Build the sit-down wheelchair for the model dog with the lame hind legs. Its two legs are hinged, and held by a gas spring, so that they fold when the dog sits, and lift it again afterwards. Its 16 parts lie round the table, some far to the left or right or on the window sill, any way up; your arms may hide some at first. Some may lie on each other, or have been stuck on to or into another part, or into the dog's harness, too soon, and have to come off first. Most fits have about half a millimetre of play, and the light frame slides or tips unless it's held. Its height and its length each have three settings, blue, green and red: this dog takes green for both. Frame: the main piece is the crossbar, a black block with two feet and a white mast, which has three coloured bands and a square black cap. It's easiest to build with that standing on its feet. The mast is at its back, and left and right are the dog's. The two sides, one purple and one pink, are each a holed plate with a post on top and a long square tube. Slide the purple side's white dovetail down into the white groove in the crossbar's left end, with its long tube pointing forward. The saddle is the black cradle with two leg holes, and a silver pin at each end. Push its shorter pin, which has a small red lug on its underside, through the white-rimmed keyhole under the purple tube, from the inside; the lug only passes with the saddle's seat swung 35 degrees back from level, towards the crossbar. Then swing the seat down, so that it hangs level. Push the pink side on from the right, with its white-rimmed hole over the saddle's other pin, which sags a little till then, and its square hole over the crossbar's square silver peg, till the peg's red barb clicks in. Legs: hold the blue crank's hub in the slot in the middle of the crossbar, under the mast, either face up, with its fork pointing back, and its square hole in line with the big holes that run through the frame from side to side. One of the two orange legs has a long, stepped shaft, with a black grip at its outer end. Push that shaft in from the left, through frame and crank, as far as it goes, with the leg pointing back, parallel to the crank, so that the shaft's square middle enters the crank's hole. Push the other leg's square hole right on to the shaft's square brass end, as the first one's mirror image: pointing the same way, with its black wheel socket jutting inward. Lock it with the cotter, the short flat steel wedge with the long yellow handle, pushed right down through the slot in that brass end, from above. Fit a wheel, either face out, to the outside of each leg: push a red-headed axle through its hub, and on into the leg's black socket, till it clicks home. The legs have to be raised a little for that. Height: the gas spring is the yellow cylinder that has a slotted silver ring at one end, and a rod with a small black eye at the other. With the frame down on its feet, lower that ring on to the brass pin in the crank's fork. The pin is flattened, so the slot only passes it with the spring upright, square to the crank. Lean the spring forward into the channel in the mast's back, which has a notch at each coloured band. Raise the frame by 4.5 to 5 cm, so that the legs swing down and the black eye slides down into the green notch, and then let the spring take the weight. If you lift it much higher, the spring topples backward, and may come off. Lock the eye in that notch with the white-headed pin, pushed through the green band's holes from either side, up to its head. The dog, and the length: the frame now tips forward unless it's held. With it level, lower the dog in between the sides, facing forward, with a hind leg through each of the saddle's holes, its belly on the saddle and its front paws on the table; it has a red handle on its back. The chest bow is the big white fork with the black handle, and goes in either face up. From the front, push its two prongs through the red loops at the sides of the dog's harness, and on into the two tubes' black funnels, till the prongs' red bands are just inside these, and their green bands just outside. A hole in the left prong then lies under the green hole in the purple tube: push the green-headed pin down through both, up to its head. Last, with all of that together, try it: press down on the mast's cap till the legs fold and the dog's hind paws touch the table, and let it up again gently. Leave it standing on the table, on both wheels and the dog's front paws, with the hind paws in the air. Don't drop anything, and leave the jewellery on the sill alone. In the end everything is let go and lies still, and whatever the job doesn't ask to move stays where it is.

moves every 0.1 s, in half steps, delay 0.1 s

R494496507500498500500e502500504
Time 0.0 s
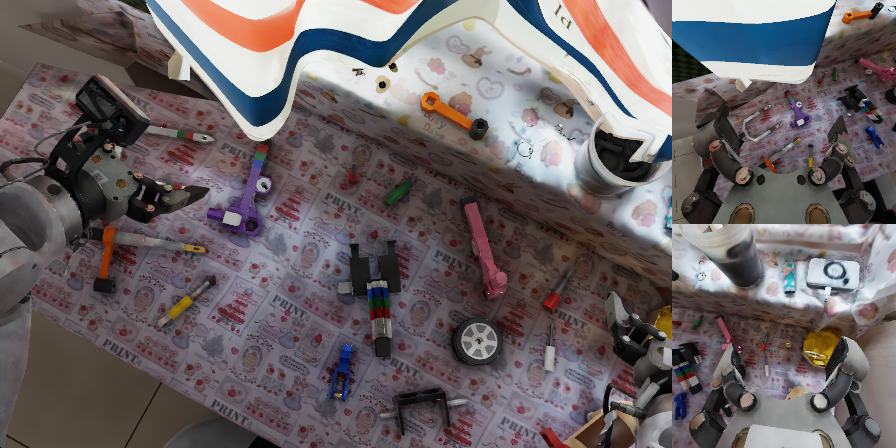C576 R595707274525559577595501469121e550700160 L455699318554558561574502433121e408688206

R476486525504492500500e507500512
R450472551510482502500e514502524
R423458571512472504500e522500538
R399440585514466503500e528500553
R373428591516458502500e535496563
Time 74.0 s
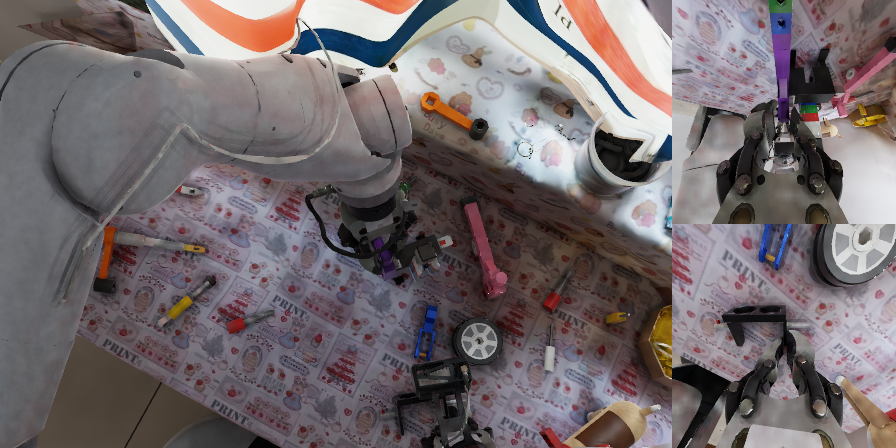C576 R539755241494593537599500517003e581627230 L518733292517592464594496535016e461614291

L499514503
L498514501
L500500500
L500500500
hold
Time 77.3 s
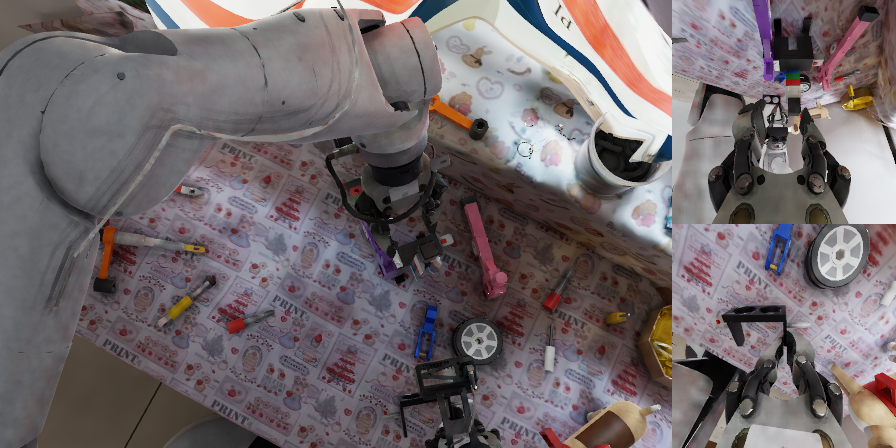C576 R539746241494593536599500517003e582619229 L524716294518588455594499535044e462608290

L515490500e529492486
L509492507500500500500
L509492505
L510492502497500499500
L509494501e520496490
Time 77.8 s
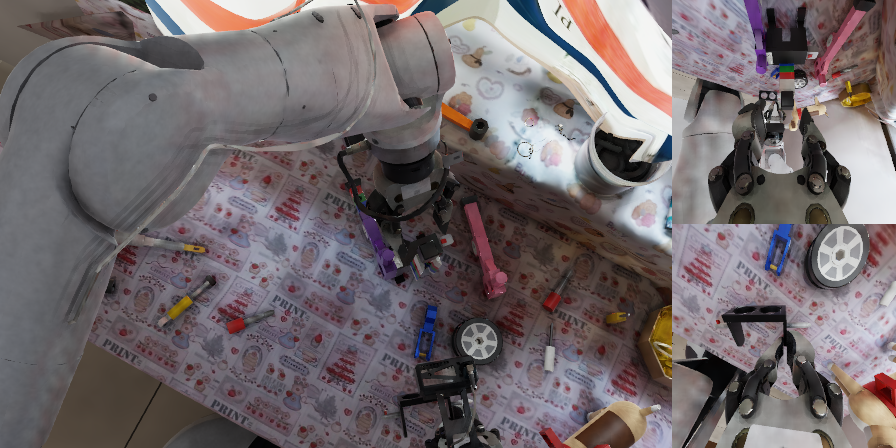C576 R539746241494593536599500517003e582619229 L528713294518586453594500535044e466608288

L505496502e518494491
L500498504
L502498506
hold
hold
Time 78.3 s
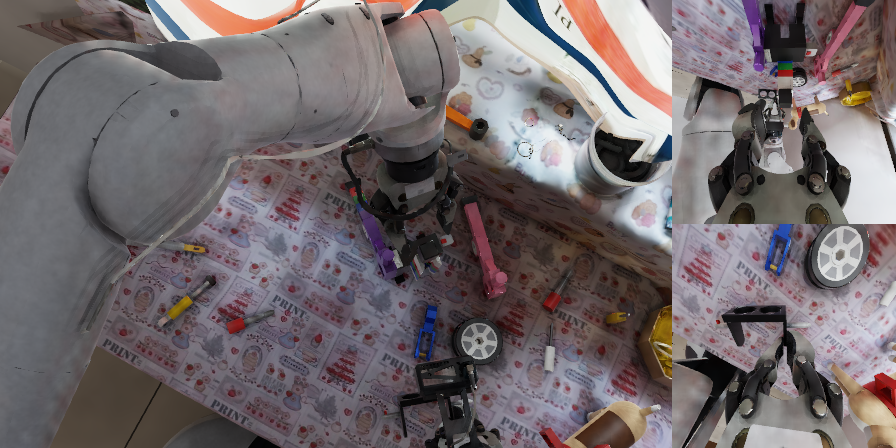C576 R539746241494593536599500517003e582619229 L528713294518586453594500535044e469607287

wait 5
L499504498
L500508496
L501512493
L501512493
L501510493e516498491
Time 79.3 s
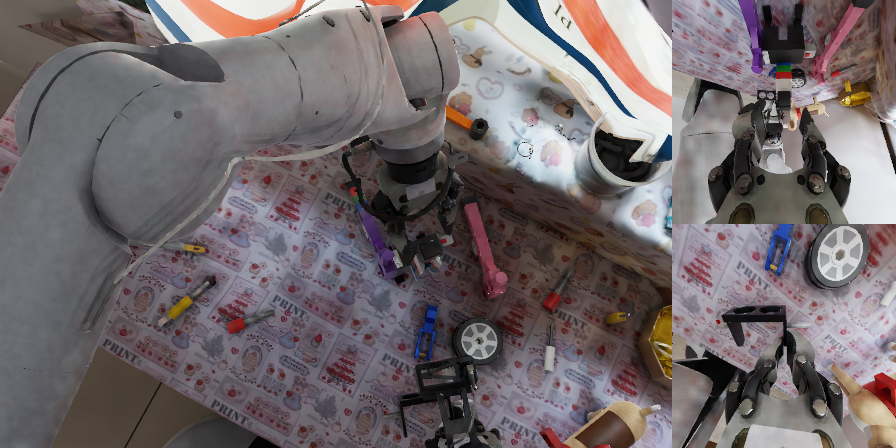C576 R539746241494593536599500517003e582619229 L529715294518586453594499535044e469608287

L502508495e519496488
L498510496
L500510496
L502510495
L501510493
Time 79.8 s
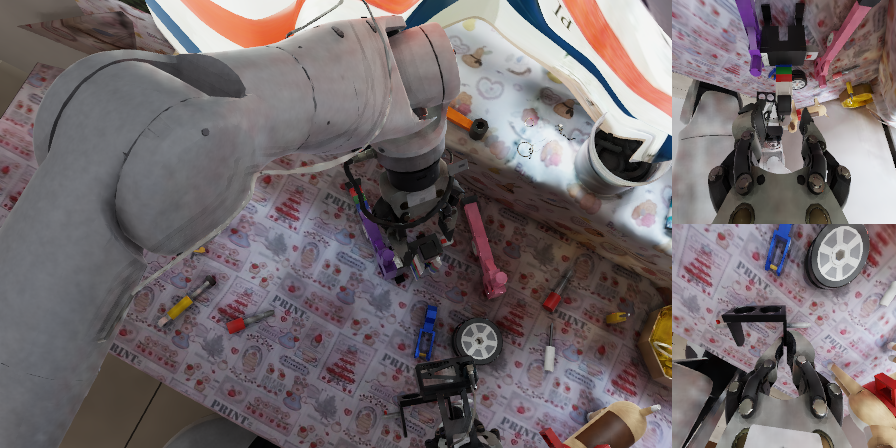C576 R539746241494593536599500517003e582619229 L529717292518586453594499535044e472609285

L502510495
L502510495
L502508495e514500492
L502506495e515498489
L501508497
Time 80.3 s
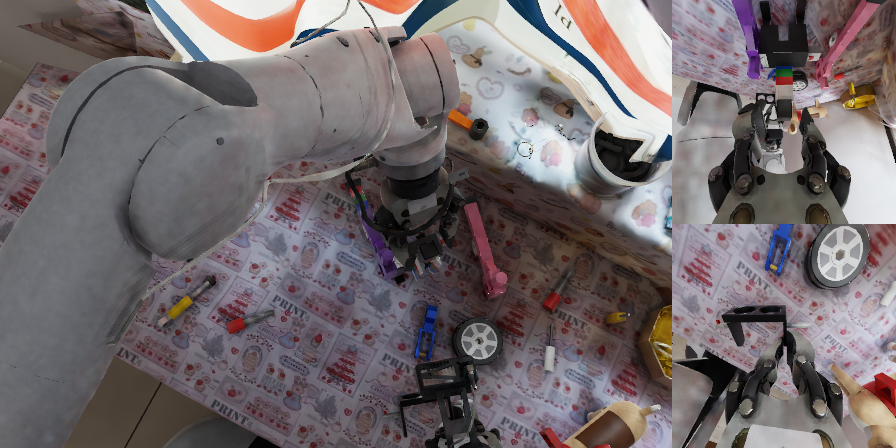C576 R539746241494593536599500517003e582619229 L530719291519586453594499535044e473610285

L500510496
L500508496
L500506496
L502508495
L503512492
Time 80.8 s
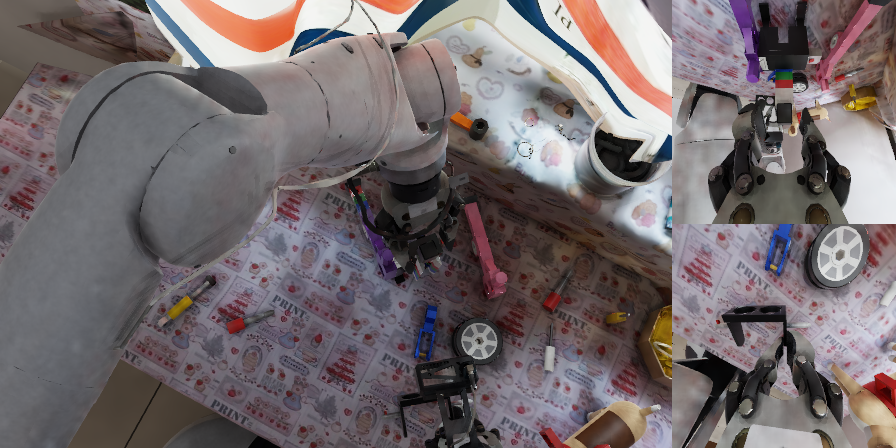C576 R539746241494593536599500517003e582619229 L530721290518586453594499535044e475611284

L502508495
L502502499500500500460
L502500499500500500460
L502500499500500500470
L502500499500500500479
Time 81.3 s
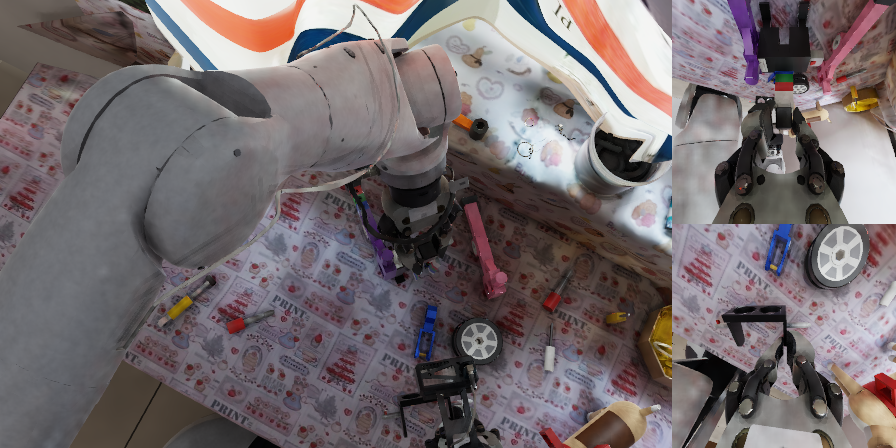C576 R539746241494593536599500517003e582619229 L530722290518586453594500535022e475611284

L502500499500500500479
L502500499500500500479
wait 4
L495474498502502499490
L488448498
L462456498504514500490
L438480496506526500490
L445494492503520503490
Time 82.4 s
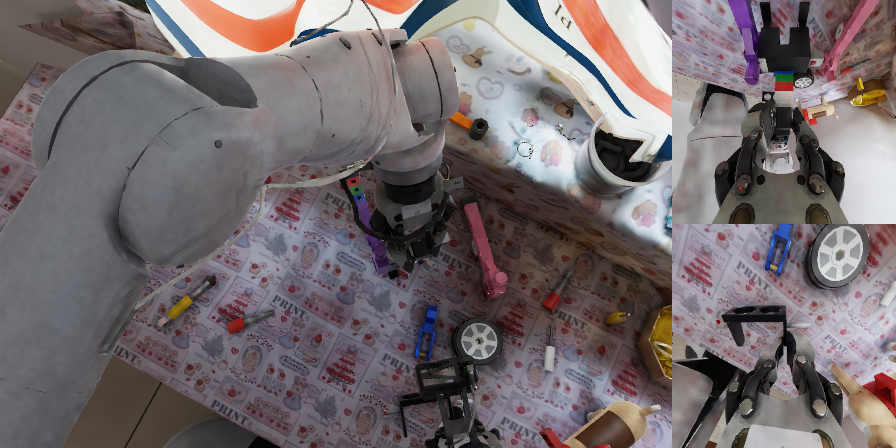C576 R539746241494593536599500517003e582619229 L525716289515588454596498527022e473604283

L443494493505518502490
L434498493506524500490e469470504
L432500493505522502490e468474507
L440498490506522500490
L434496488508528499490
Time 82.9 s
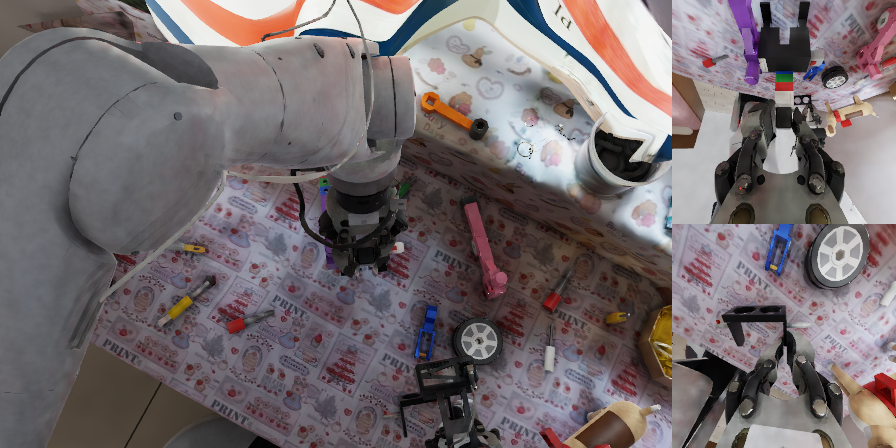C576 R539746241494593536599500517003e582619229 L510717287504590457600498506022e468598283

L443496493507522501490
L446498494507524501490
L439500493510532498490
R478488514494514500497 L439500493510534498490e473472498
R454476525486528502497 L446498494509532496490e471476499
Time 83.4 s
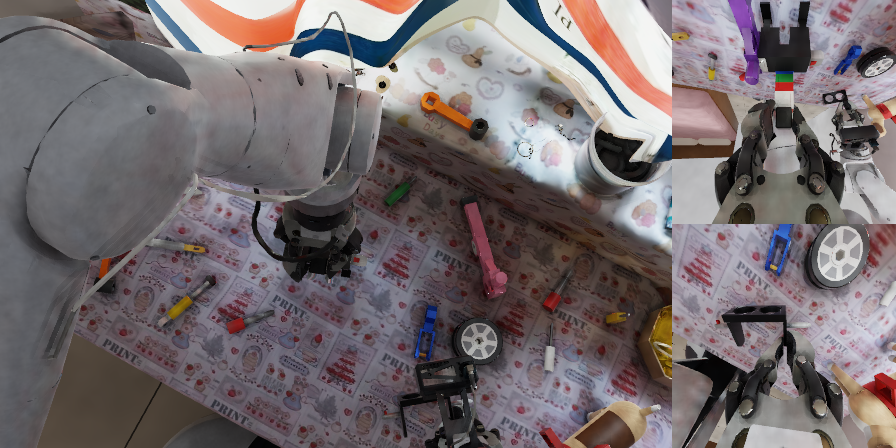C576 R538746241495593535599499515003e582619229 L495717285495593465598498479022e465591281

R459480526493518503497 L476496495505518496490
R457478526493518503497 L479496496506520498490
R450476525484528502497 L476498499510530494490
R454480525491516504497e469486515 L481498497507520495490
R460482523492516506497e464480517 L484498498505520496490
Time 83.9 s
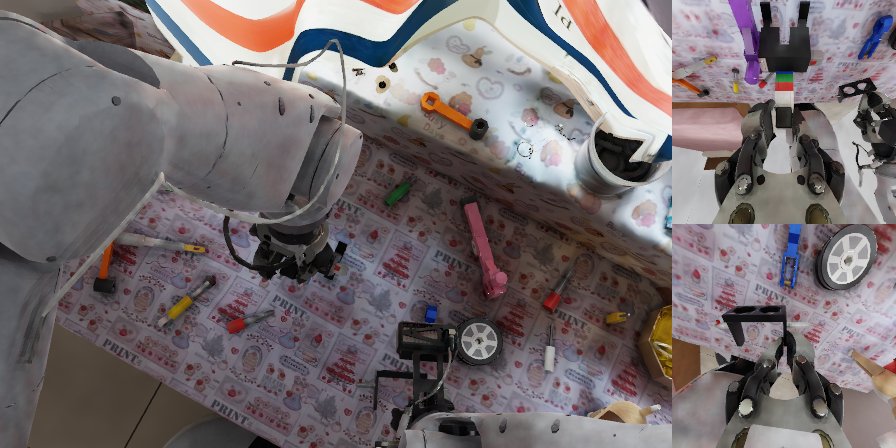C576 R527740247500597524600502492003e580618230 L488717284492596473589495456022e462586280

R458478524484524504497 L483498501510530494490
R451474533484526509497 L480498498510534494490
R452476531483526511497 L480498498510536492490e485484495
R462482524480526515497e481484506 L480498499511534491490e481484497
R465486521482524518497e484482504 L483498496510534492490
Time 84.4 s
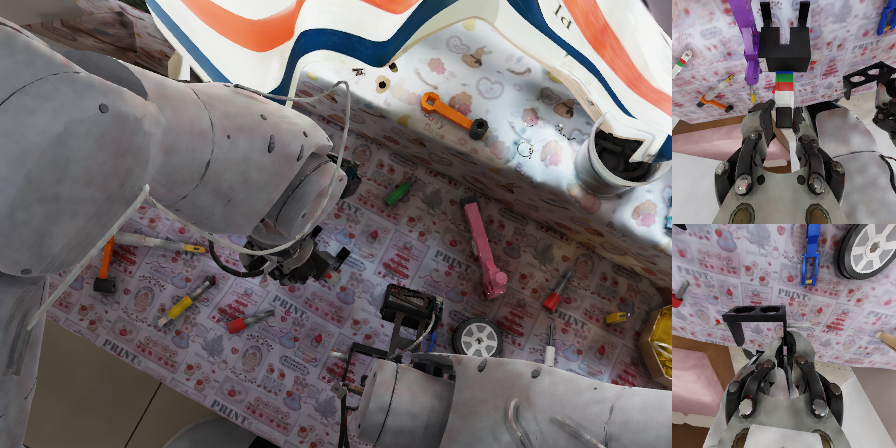C576 R516735251494600506594507468003e576616232 L484717284493599486571495430022e461582277

R479488522484520519497 L483498496510536492490
R481490517481520523497 L480498498511534491490
R485490515480522525497 L477498497510534492490
R484492513481522527497 L472498496510534494490
R484494513480522525497e520518492 L464498497510534492490
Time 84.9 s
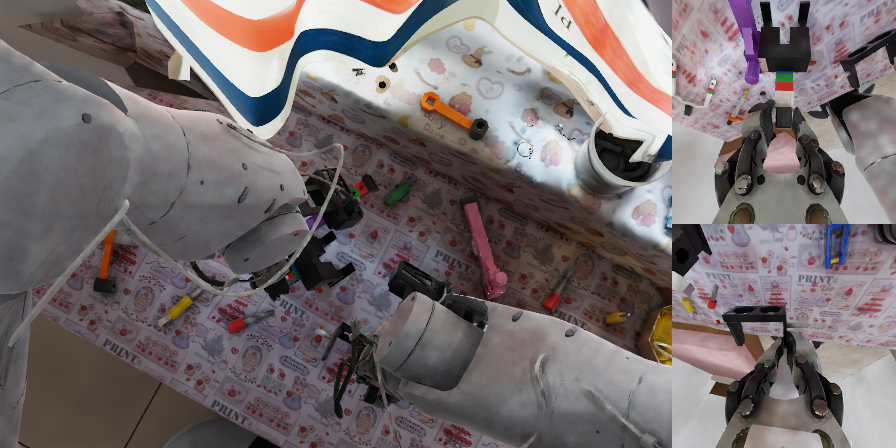C576 R511732254474596492584519449003e578617231 L480718284499600497544498410022e458579275

R483494511480522525497e517520493 L457498496508536492490e472488501
R485494511480522525497 L446500496505534491490e466490506
R487494510480522525497 L443500493504532490490
R486494512480522525497 L434500493503532492490
R483494511480522525497 L432500493503534492490
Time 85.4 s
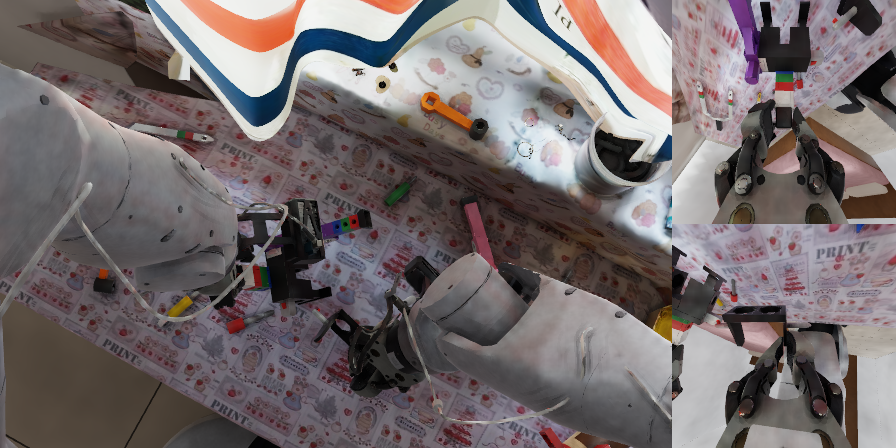C576 R506729256450585482567525431003e583624229 L468718283508600501511500401022e454576275

R483494511480522525497 L457498496502518495490
R482494509481520527497 L481498497
R483494511481520527497
R485496511478522526497
R485494511478522526497
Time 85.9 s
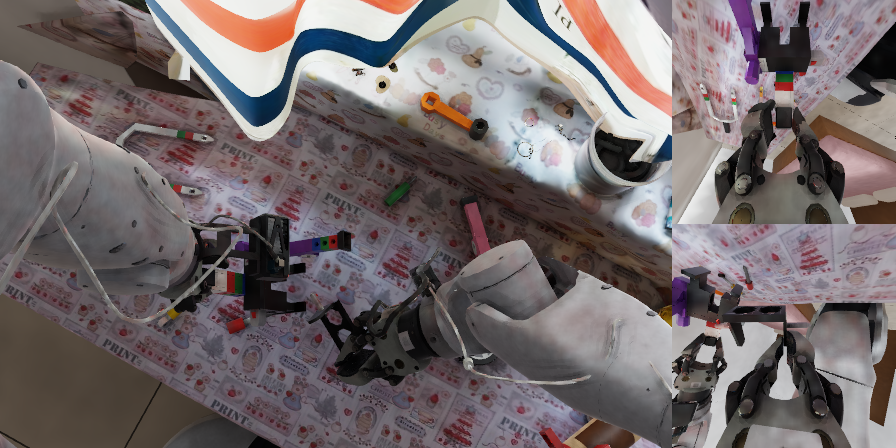C576 R501726259428566479547525415003e586633227 L462718282510600501503501400022e452576275

R484494509478520526497
R482494509480520525497
R482496509480522525497
R484494509478522526497
R484494509478520526497
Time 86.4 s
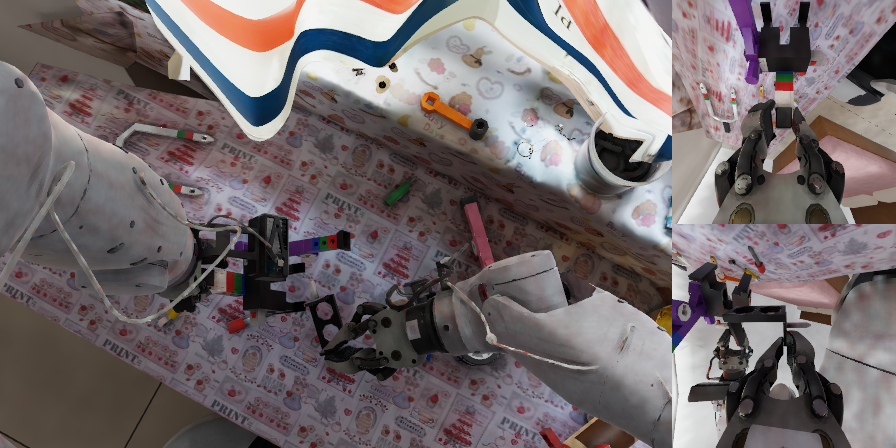C576 R497724261413546484527518405003e588642224 L462718282510599501503501400022e451576275

R491500504489512515497
R491500504490510513497
R490494506487512516497
R489496505485514517497
R491498504487514516497
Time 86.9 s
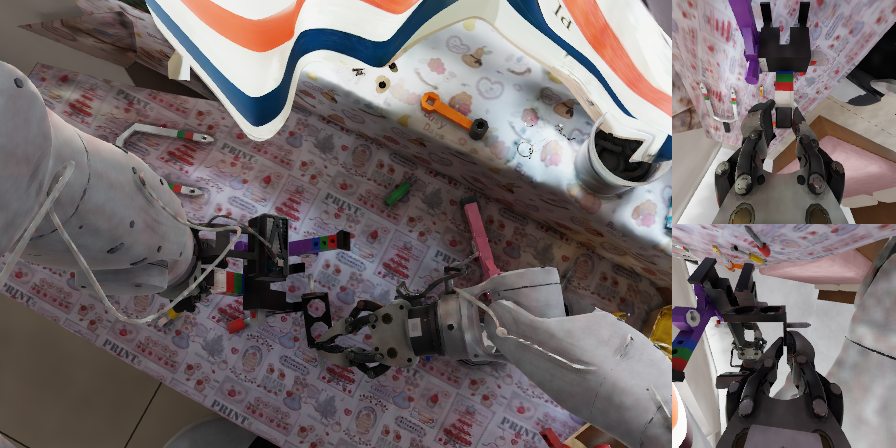C576 R494722263405530490513509401003e588649222 L462718282510599501503501400022e451576275

R491498504487512516497
R490498506487512516497
R491498504492508512497
R496500500496504506497
hold
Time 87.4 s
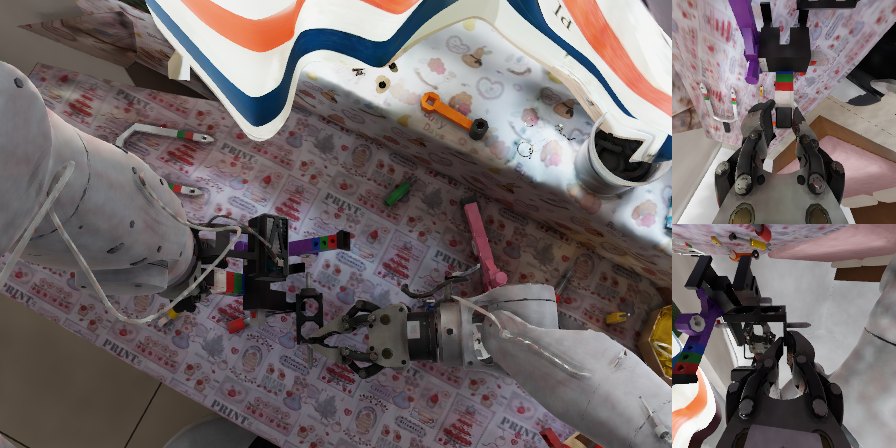C576 R492721264402517497503500400003e587655220 L462718282510599501503501400022e451576275

hold
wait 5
R500500506499500503497
R503500512498500505497
R500500511499498507497
R498502510
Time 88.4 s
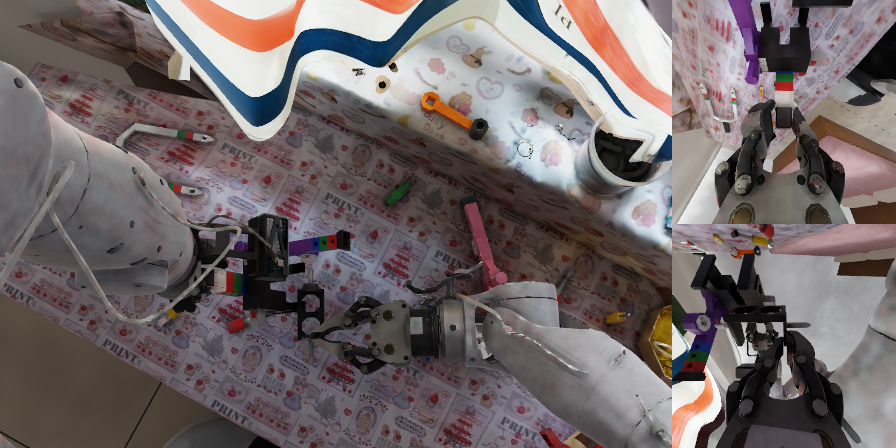C576 R493721266401513497503499400003e586656221 L462718282510599501503501400022e451576275

R498502510
R498500510
R498500512
R496500510
R496500510
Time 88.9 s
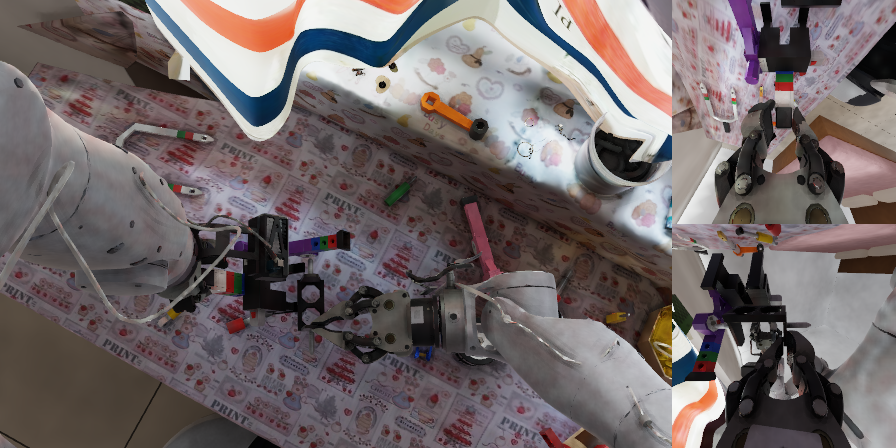C576 R493721269401513497503499400003e583658222 L462718282510599501503501400022e451576275

R497500508
R498500510
R498500512e483492516
R498500516e481492517
R500502515
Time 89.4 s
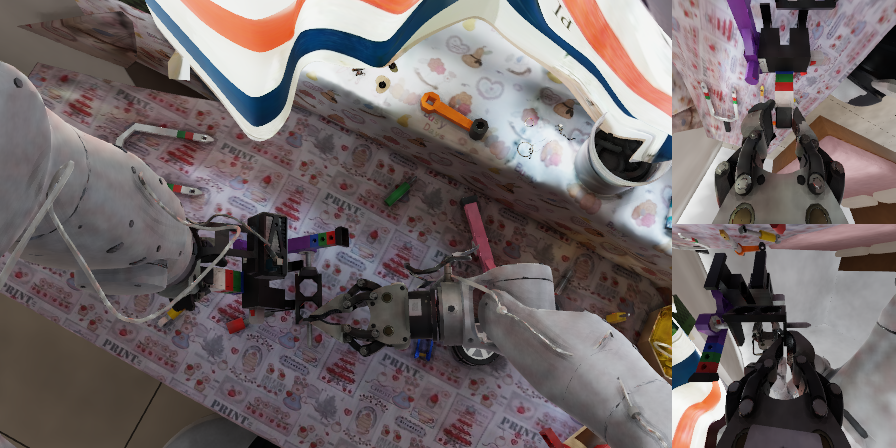C576 R492721271401512496503499400003e581658224 L462718283510599502503502400022e451576275

R502500514
R501500513
R500502511
R498502512
R499502513
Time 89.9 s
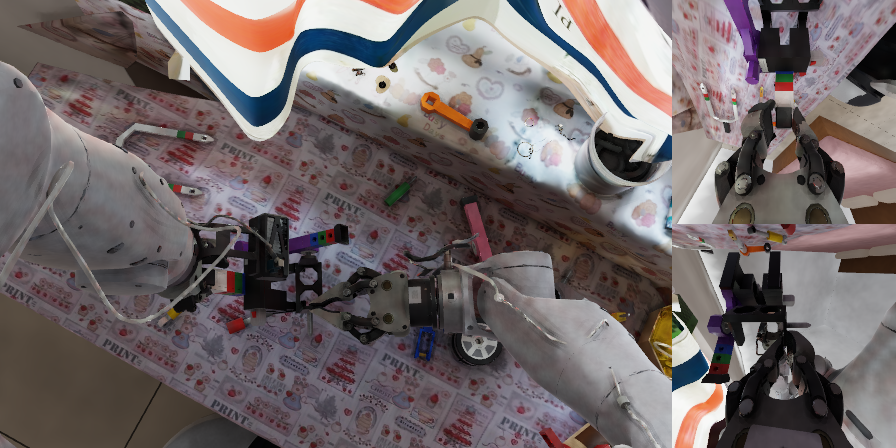C576 R492721274401512497503499400004e578658225 L462718282510599502503501400022e451576275

R500502511
R500502506e489492511
R502500504e493492509
R503502501
R502500499
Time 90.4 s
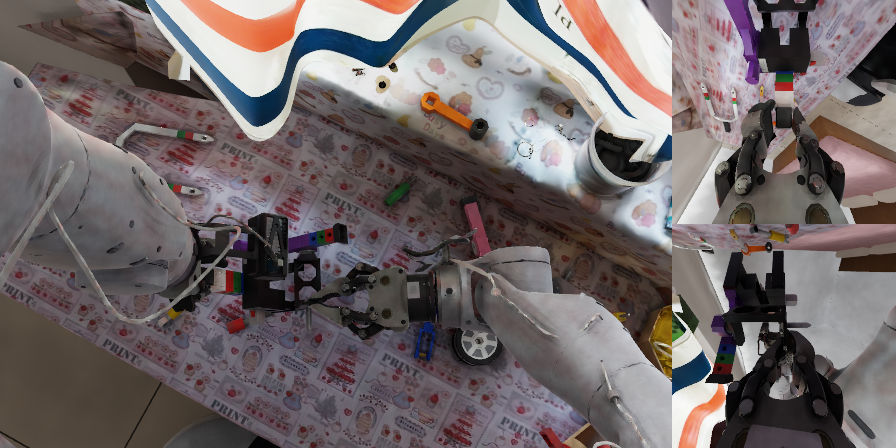C576 R492721275401512496503499400004e576657227 L462718282510600502503501400022e451576275

hold
hold
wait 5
R501500502
R500500504
R500500506
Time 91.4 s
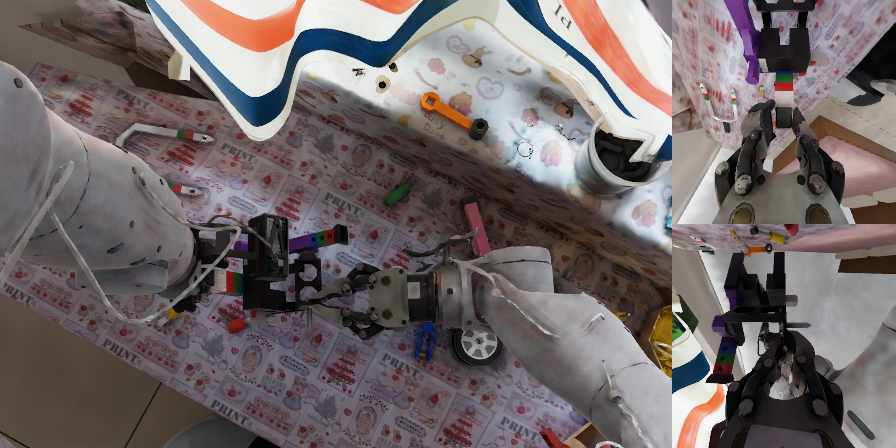C576 R492721275401513496504499400004e576657227 L462718282510599502503501400022e451576275

R499502507
R499502507
R498502505
R500500504
Re492494508
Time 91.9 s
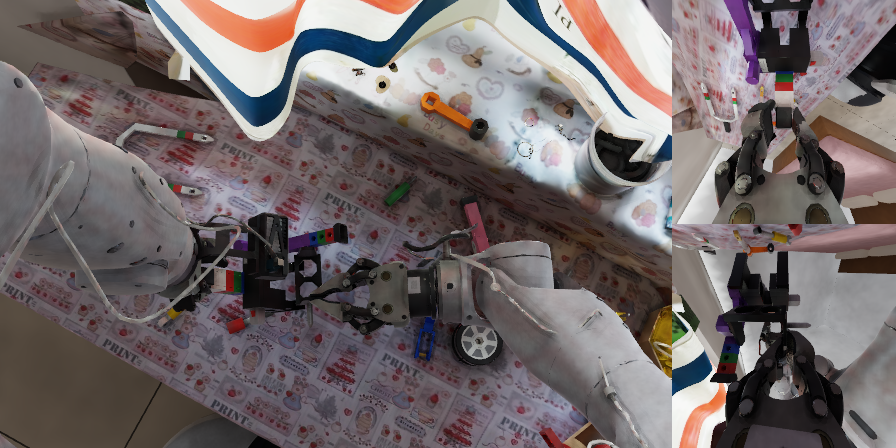C576 R492721277401513496504499400004e575657227 L462718283510599502503502400022e451576275

Re494494507
hold
hold
hold
L504496498500500504490
L504492500499500509490
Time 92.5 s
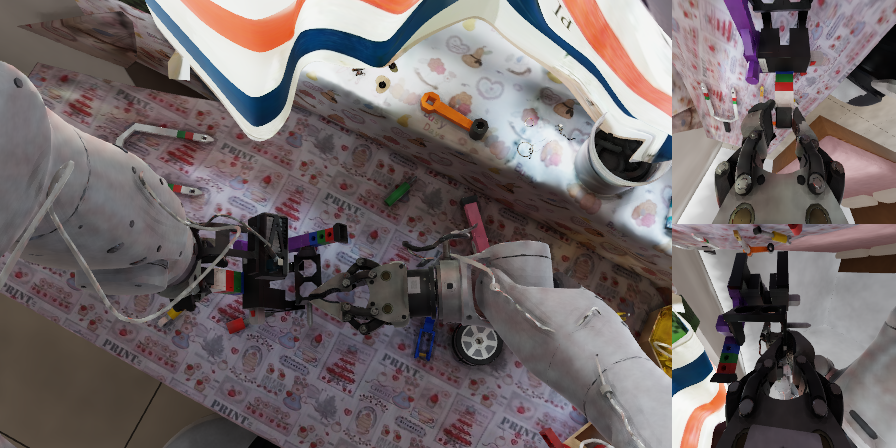C576 R492721277401513496504499400004e574657228 L462717282509600502503501400022e452575275

L505488502500502511490
L504492500500502506490
L504494500500502506490
L506492500499500509490
L506490500498500512490
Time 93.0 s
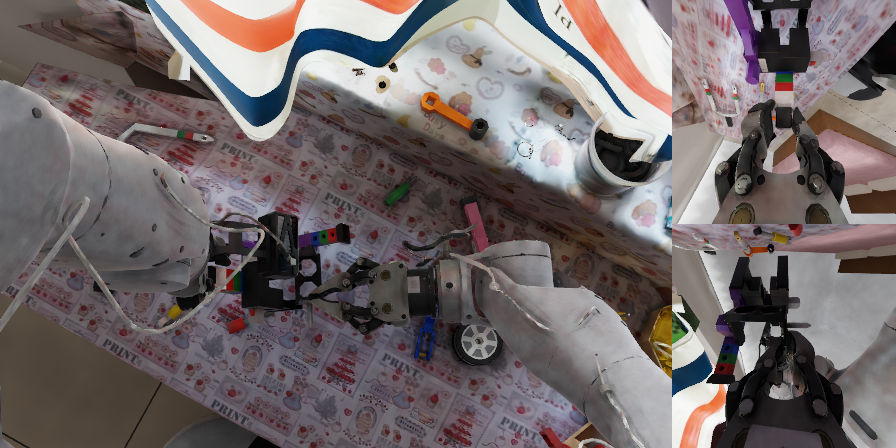C576 R492721277401513496504499400004e574657228 L463715283501600502503501400022e455574271

L504492498499502507490
L504494498500502506490
L504492498499500509490
L506490500499502509490
L504494500
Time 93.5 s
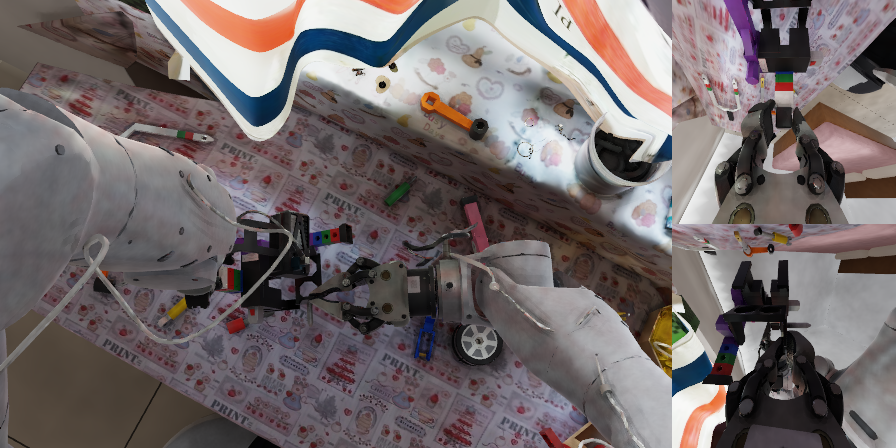C576 R492721277401513496504499400004e574657228 L464713283494600501503501400022e458572269

L504494498499500507490
L506490498499500509490
L506490500500502511490
L506494500499500507490
L506494500499500507490
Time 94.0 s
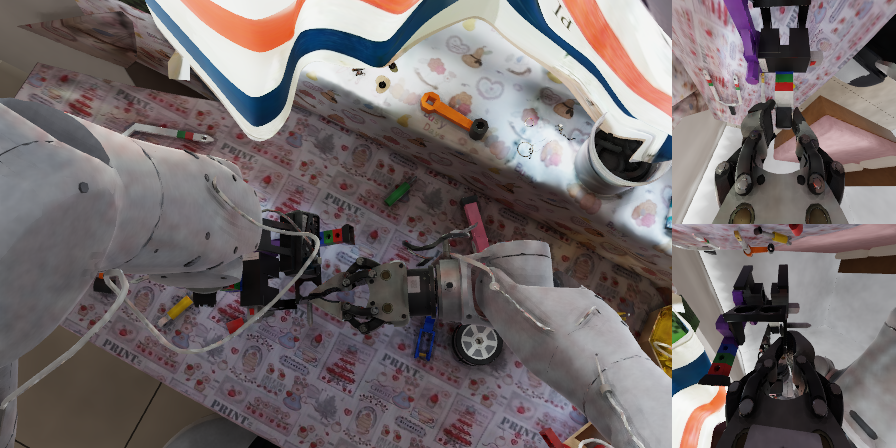C576 R492721277401513496504499400004e574657228 L465711283487599501502501400022e461572266

L506492500499500509490
L506490500500502511490
L504494498
L506494498500500504490
L508492499499500509490
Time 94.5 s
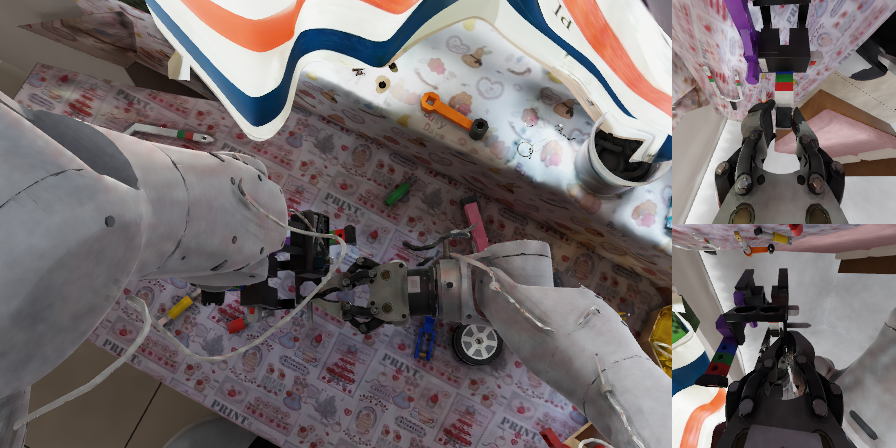C576 R492721277401513496504499400004e574657228 L466709283481598501502501400022e464571264

L508492499498500512490
L506496500499500507490
L506496500500502504490
L506492500499500509490
L508490499500500511490
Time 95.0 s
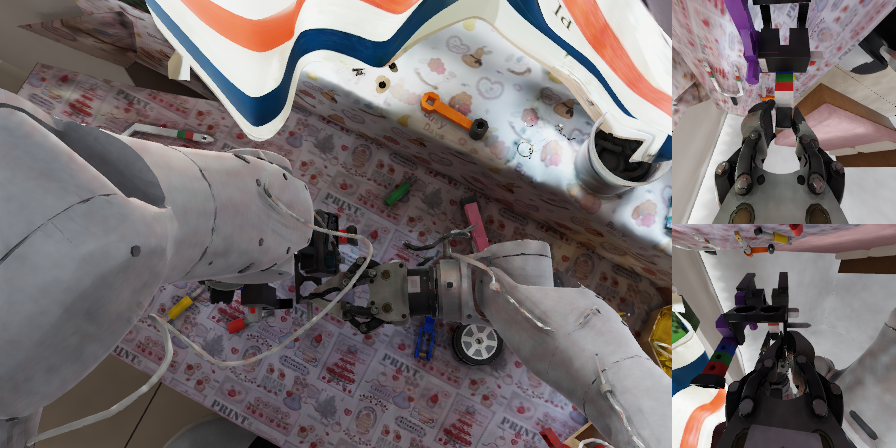C576 R492721277401513496504499400004e574657228 L468707283473596500502501400022e467572263

L506496498500502506490e497502508
L506496498499500507490e494504511
L507494497497498508490
L510494498499500509490
L506496498500500506490
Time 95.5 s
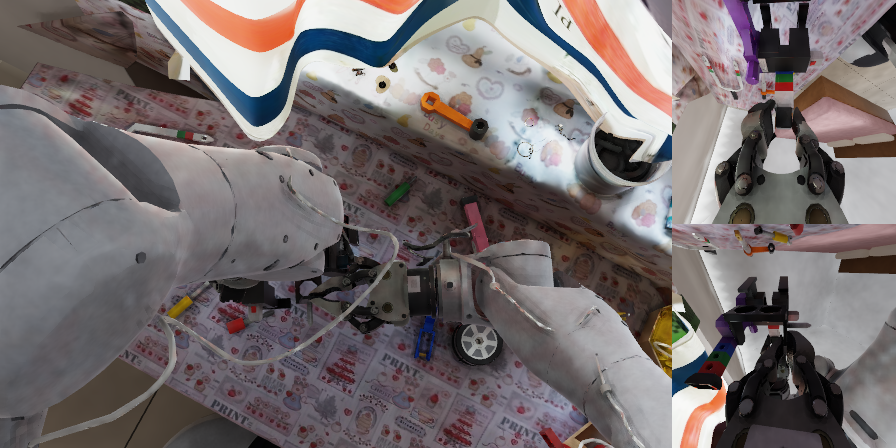C576 R492721277401513496503499400004e574657228 L469705283466594500502501400022e468573263

L506496500499500507490
L508494499499500509490e500508511
L510494498500500511490e499510513
L507498497
L506498500498500505490
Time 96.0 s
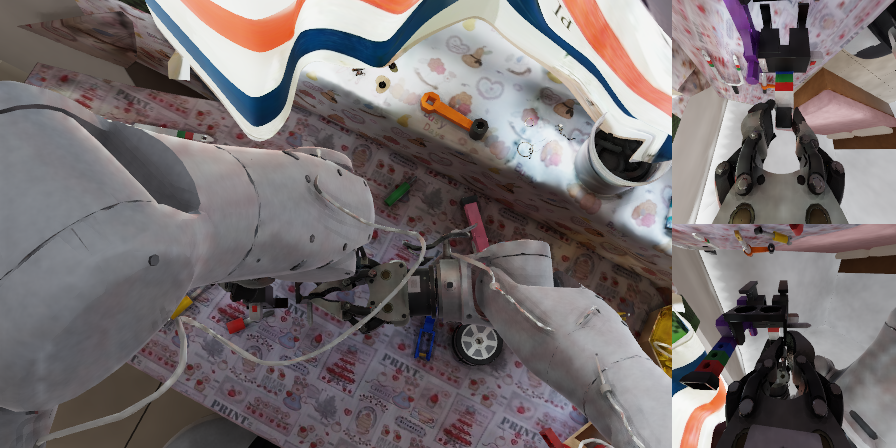C576 R492721277401513496504499400004e574657228 L471704283459591500501501400022e469574263

L508494499499500509490
L510494498500500511490
L508496499500500506490e496508512
L508496499498500505490e492510518
L510496498499498507490
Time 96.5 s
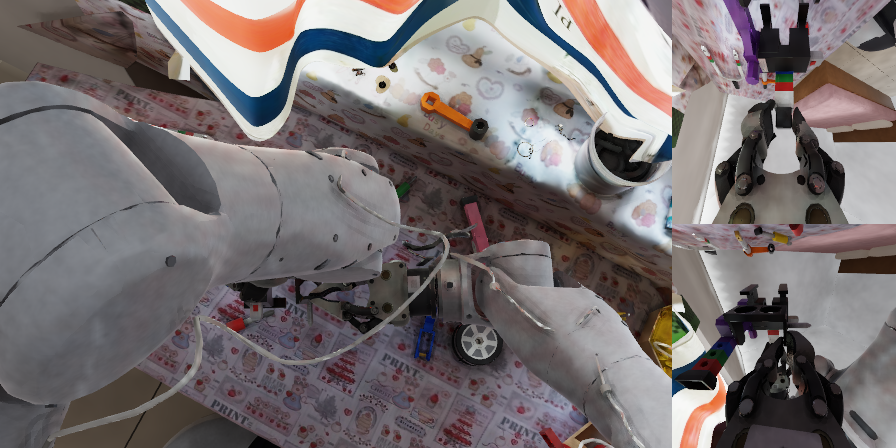C576 R492721277401513496504499400004e574657228 L472702283453588500501501400022e471576264

L510494498499500509490
L508496499500500506490
L504500498e495506513
Le490504513
hold
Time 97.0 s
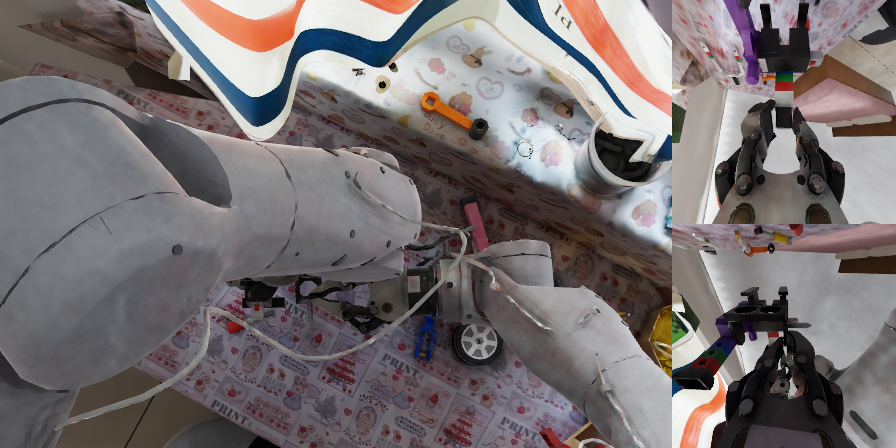C576 R492721277401513496504499400004e574657228 L473701284449586500501501400022e472578266

hold
hold
R499502498500500500514
R500504496500500500513
R500504496500500500509
R500504494
